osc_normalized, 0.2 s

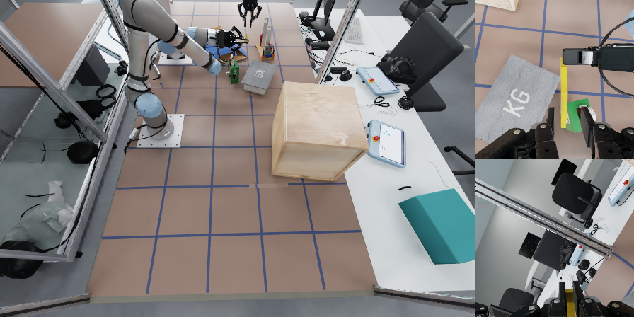R 509 7 324, 99 4 -13, -10 -48 -87, 11. L 520 97 366, -9 -49 -87, -99 -4 13, 31. Camera 421 -1124 993, 3 49 -87, 100 -3 2

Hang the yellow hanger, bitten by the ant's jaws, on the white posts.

[0.000, 0.000, 0.000, 0.000, 0.000, 0.000, 0.99, -0.003, -0.013, -0.026, 0.000, 0.000, 0.000, 0.32]
